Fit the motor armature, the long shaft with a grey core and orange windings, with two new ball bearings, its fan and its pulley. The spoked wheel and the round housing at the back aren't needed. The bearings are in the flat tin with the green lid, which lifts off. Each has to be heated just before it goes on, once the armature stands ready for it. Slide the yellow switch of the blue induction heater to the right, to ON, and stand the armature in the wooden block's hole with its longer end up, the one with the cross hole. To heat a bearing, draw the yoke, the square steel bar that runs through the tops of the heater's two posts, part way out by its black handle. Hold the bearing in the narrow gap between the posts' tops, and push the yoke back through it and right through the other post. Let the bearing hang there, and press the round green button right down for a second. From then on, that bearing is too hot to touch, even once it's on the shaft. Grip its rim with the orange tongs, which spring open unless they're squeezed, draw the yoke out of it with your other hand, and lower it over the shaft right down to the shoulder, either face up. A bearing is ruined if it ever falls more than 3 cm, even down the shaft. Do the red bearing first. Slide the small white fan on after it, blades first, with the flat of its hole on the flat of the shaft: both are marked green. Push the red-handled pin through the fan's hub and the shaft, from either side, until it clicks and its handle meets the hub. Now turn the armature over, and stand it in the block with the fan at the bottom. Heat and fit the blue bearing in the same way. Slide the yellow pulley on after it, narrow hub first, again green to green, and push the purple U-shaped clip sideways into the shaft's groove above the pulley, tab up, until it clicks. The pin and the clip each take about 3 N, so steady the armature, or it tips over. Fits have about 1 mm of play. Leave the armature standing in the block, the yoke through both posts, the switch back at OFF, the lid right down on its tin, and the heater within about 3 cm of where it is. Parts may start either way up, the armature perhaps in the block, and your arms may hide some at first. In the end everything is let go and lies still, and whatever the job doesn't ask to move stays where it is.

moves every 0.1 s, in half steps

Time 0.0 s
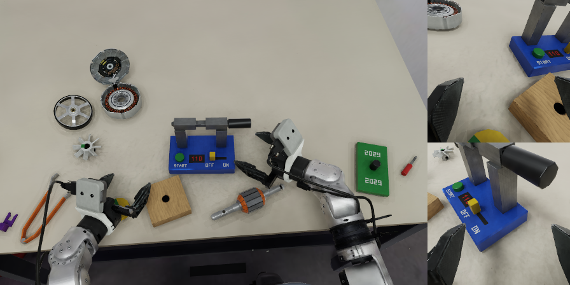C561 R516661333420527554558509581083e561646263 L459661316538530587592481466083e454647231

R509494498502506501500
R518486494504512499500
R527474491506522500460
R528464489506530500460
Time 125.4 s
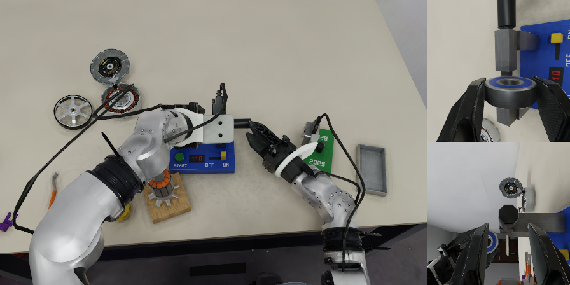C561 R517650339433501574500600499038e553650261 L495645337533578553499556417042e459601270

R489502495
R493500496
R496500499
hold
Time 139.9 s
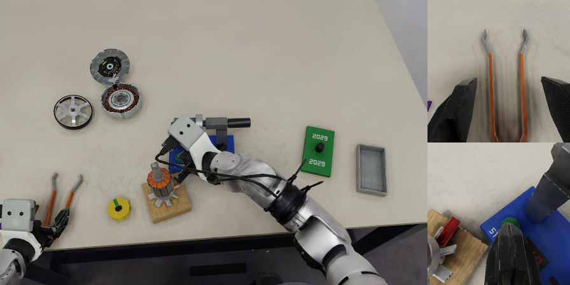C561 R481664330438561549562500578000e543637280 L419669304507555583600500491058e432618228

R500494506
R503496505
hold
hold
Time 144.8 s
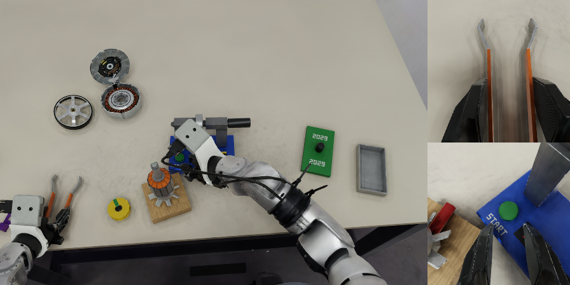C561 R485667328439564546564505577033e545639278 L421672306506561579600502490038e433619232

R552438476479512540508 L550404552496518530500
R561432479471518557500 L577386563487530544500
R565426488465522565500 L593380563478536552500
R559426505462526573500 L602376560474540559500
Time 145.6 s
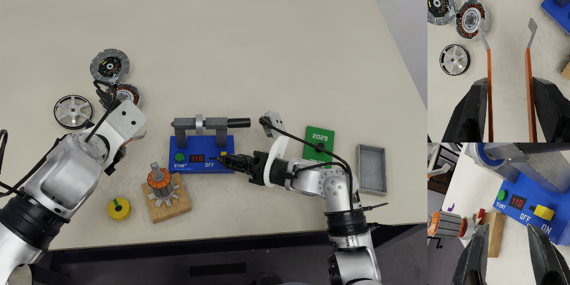C561 R505656326416535542551578536037e556646267 L457636324495581558564547439038e444596258

R544450546466540574500 L596426527479538571500
R546458545471544573500 L603448525482538570500
R552462547473548572500 L609460524482540570500
R546468547480548561500 L600486522485536558500
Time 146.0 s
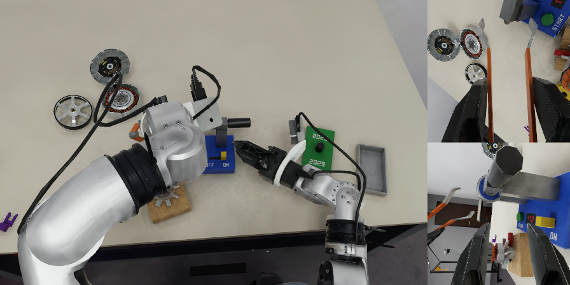C561 R511653331419512557519598507037e552649263 L478630326475584549523554419038e466586269

R539470549485546550500 L587498523490534547500
R527478546492536531500 L559506521497522528500
R518484542497528520500 L540502521502516517500
R513484530500518508500 L518490519506508508500
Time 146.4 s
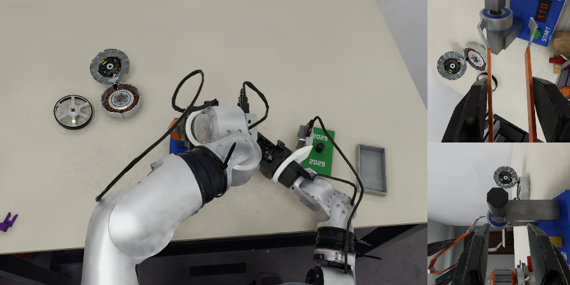C561 R514653336429503571502600497037e547650261 L488635327468582546503550413038e480587271

R505482520503510505500 L509484515507506504500
R507480514506506502500 L503480513508504502500
R505478512508504502500 L503480511508504502500
R503478511506504502500 L503480511508504502500
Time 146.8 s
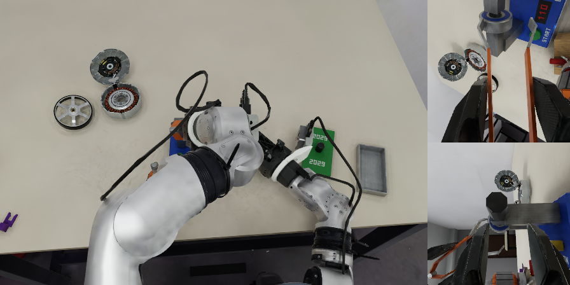C561 R515653337431503572500600497037e546650261 L489635327467582547502550413038e480588271

R503480511506504500500 L503480511508504502500
R504484509 L503482511506504502500
R501486504 L502486509
R501492502 L500490506
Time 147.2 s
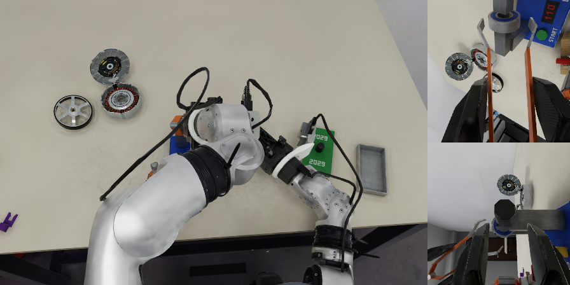C561 R515651338432502573501600499037e546650262 L489633329468581549500552415038e481587271

R499494502
hold
hold
hold
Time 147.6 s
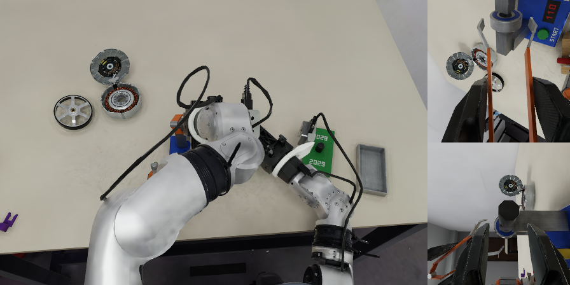C561 R515650339432501573500600499037e546650262 L489633329468581549500552415038e481587271

hold
R495502505 L497508503501498502500
R489502510 L492518508
R480502520 L492528514501496504500
R475506526 L491530520
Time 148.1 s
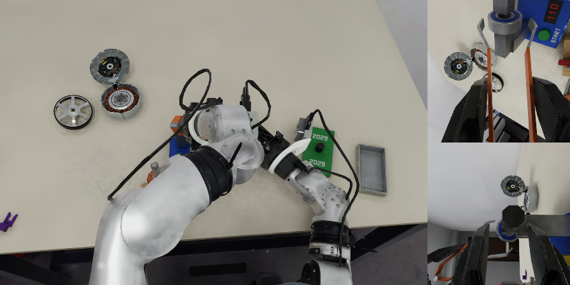C561 R513649341432500573499600500037e546649264 L489636331466580549500553415038e482590272

R475508526 L496530522
R480510520 L493526521
R491510512 L495516511
R497506505 L495506505
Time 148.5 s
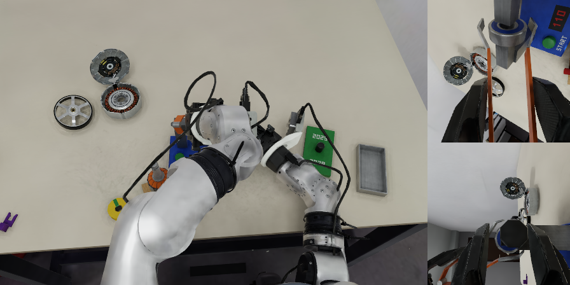C561 R510650344432500573500600499037e544648267 L488639333465580550500553415038e484594273

R499504502501500498478 L496504501
R500502500501500498478 L496504501
R498504499501500498487 L496504499
L496504499
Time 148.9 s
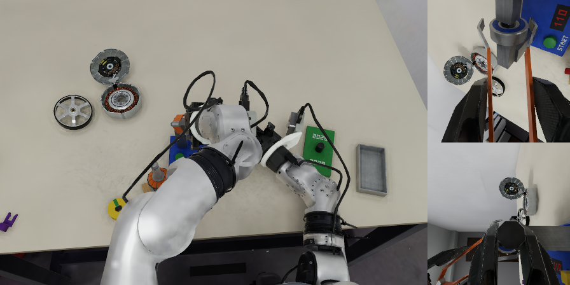C561 R510650344432501573500600499019e544648267 L488639334465580550500553415038e484594273

L498504499
hold
R500500500500500500506
hold
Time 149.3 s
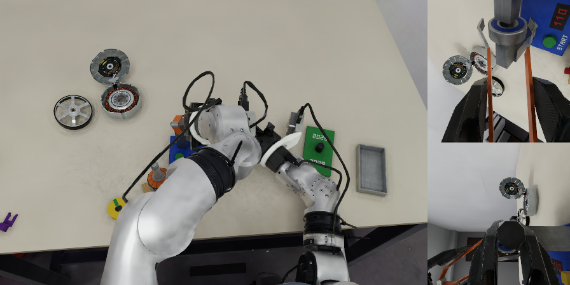C561 R510650344432500573500600500019e544648267 L488640334465580549501553415038e484594273

hold
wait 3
L500500500500500500463
L500500500500500500463
L500500500500500500472
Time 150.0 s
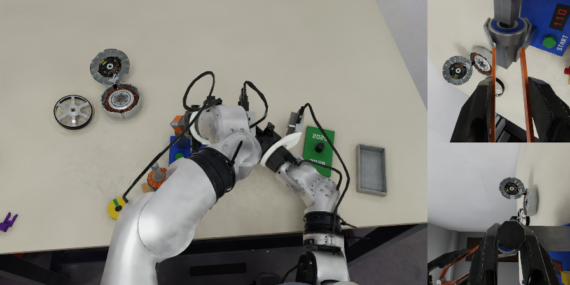C561 R510650344432500573500600500019e544648267 L488640334465580549501553415030e484594273

L500500500500500500471
L500500500500500500471
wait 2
L500498500
R510502501
R520500501
R529500499
R537502501
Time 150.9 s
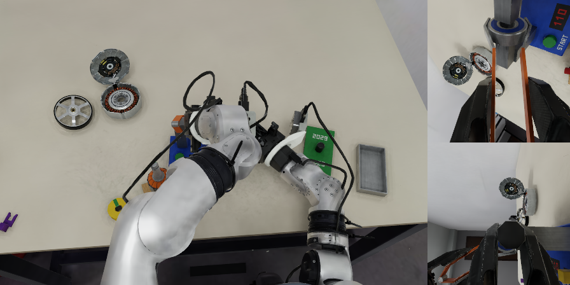C561 R512650344431500573501600500019e546647268 L488640334465580549500553415030e484594273

R541502500
R543504501
R544504499
R544504499
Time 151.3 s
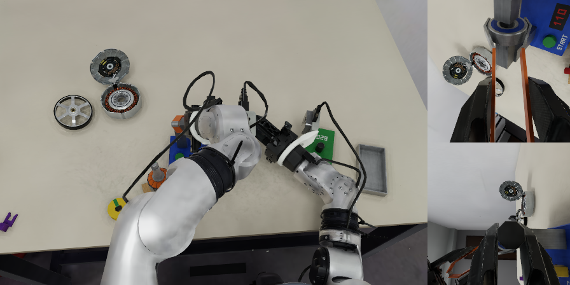C561 R519650344431500573501600501019e550646268 L488640333465580549501553415030e484594273

R544504499
R541504500
R542504498
R542504498
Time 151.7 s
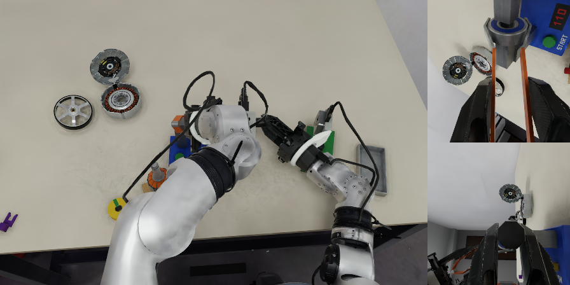C561 R525650344431500573501600500019e554645269 L488640333465580549501553415030e484594273

R541504500
R539504500
R527504499
R515502500
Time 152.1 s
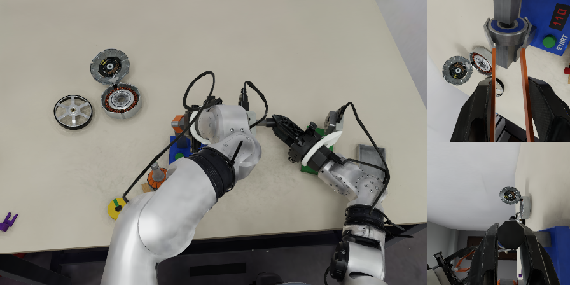C561 R530650344431500573501600500019e557644270 L488640333465580549501553415030e484594273

R508502500
R508502500
R508502500
R508502500
R506502500
R506502502
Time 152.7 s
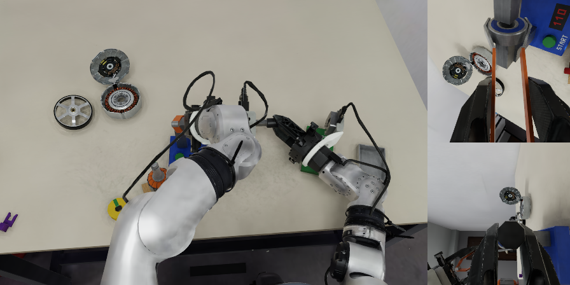C561 R530650344432500573500600500019e558644269 L488640333465580549501553415030e484594273

R504502501
hold
hold
hold
L501488496
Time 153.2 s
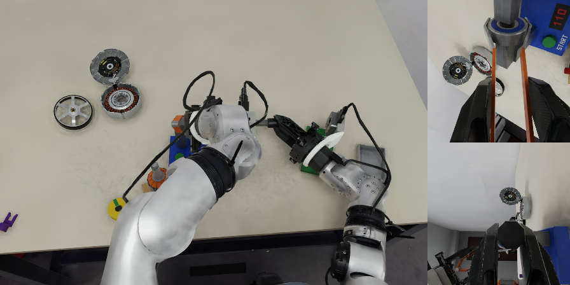C561 R531650344432500573500600500019e558644269 L488639334465580549500553415030e484594273

L503476495
L504464491
L505462487
L502460484497500495490
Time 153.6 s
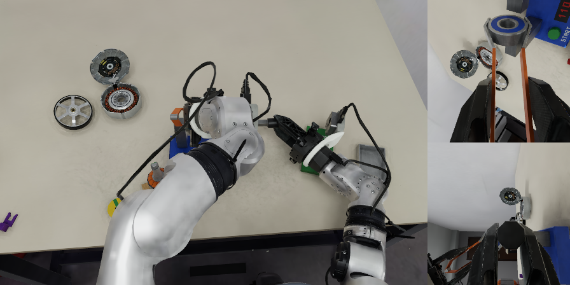C561 R531650344432500573500600500019e558644269 L488632333465579550500554416030e483589271

L503460482497500495490
L493462478497500481490
L489466472498500468490
L476466459499498446490
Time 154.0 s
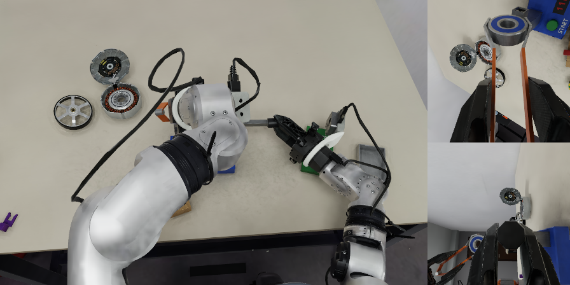C561 R531650344432500573500600500019e558644269 L484624329474583550510554416030e474583269

L478466449503502433490
L476470440504502420490
L487478437505506417490
R492500500 L494486436508508415490
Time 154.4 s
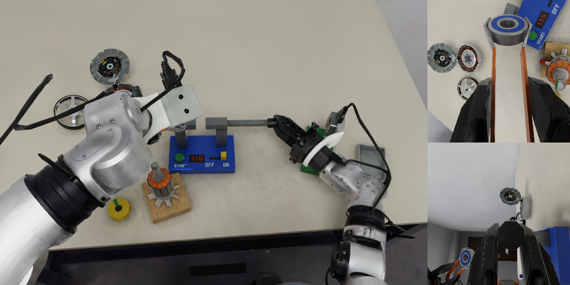C561 R531650344432500573500600500019e557644269 L474621320509585551539544419030e449584258

R485500500 L493486438510508414490
R479500501 L495496441512508412490
R475500500 L494498443517508411490
R473500499 L496506445518508414490
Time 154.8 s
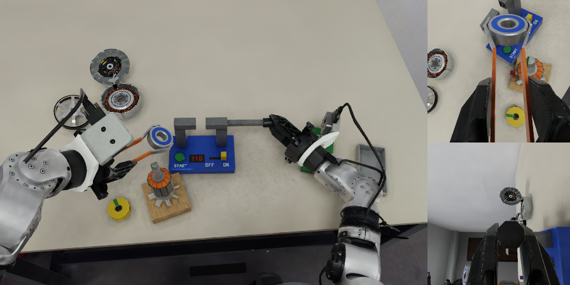C561 R528650345432500574500600500019e556645269 L466626309546570554560520423030e433596241

R473498499 L495506449522508415490
R474498497 L502504461521508429490
R474498497 L503500474521506441490
R474498497 L507496489518506463490
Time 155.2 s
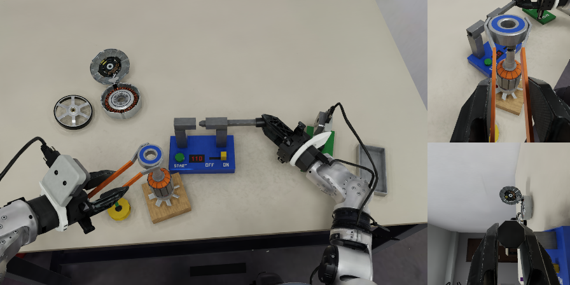C561 R524650345433500574500600499019e553646268 L463632301568544558565501424030e431601228

R473498499 L506506493512504478490
R480500499 L509508498507504489490
R488498499 L511514499504504493490
R492498498 L509506498503502495490
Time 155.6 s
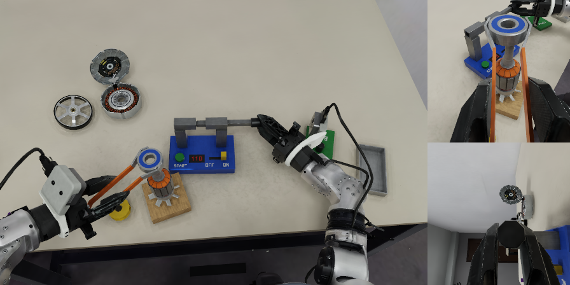C561 R522650345433500574500600500019e552646268 L463634301571539559564499423030e431603228

R492498498 L509500498
R492498498 L507494498
R492498498 L506492500
R494498498 L509492498
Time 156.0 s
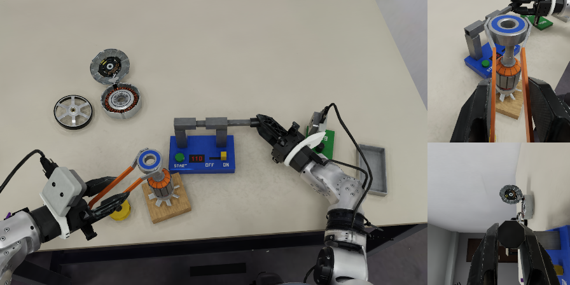C561 R522650345433500574500600500019e551646268 L463635301571538559565499424030e430604228

R496498499 L509492498
L506492500
L504492501
L504494501
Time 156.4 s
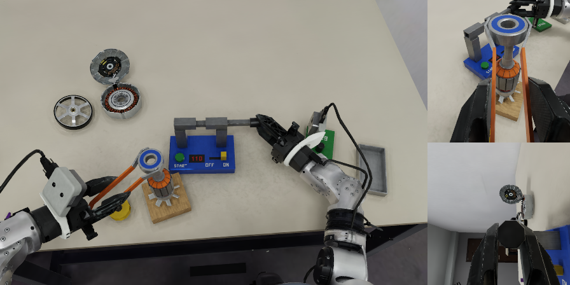C561 R522650345433500574500600500019e551646268 L464634301571537560564499424030e430604228

hold
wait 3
R499500498 L502502501
R499500496 L502502499
L504502499501500502490
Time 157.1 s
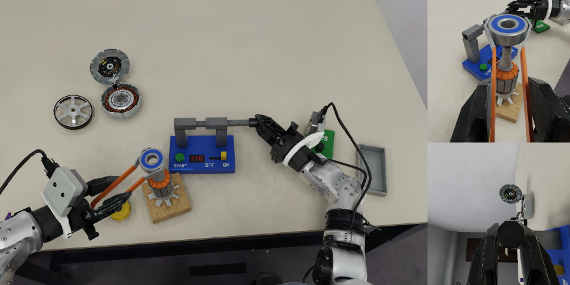C561 R521650345433501574500600500019e551646268 L464634301572536559564499423030e430604228

L504502499
R492500498 L500508500
R482502497 L498512499
R471500499 L496518499
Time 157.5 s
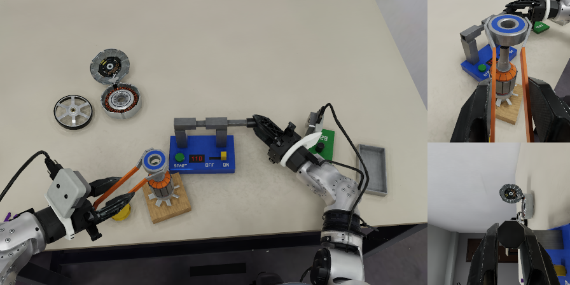C561 R519650344433500574500600499019e550647268 L465635301572536559564499423030e430604228

R468500498 L498520499
R465500499 L496528501
R463500501 L496534501
R465500501 L494542500
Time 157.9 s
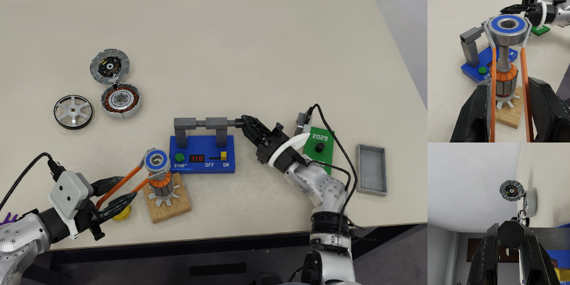C561 R513650344433500574499600499019e546648267 L466636302573532560563501422030e430606228

R469500500 L493552496495498505490
R482500499 L491560494490498506490
R490500499 L494540498
R496500499 L496532501
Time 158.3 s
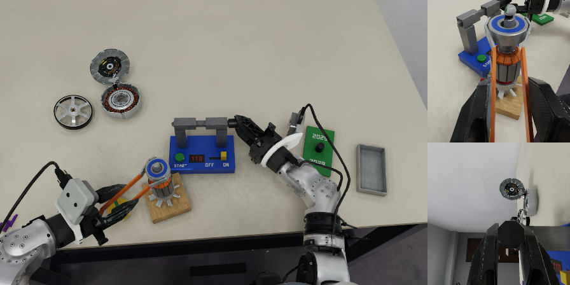C561 R511650344433500574500600500019e544648267 L465644301572536560564500423030e431610229

L496534499
R496500499500500500517 L497524497
R496500499500500500517 L497514497
R498498499502500501511 L499508498
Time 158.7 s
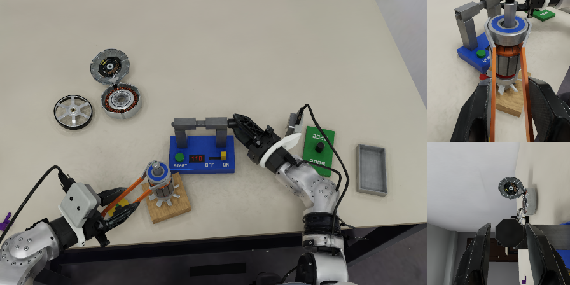C561 R510650344432501574500600499034e544648267 L465647301572536560564500423030e431611230

L498506499
L498506499
L498504499
hold
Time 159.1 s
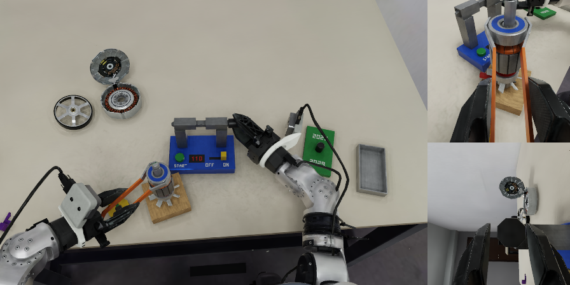C561 R510650344432500573500600500035e544648266 L465647301572537559564500423030e431611230

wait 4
R511500490
R520500478
R526496470
R527490468
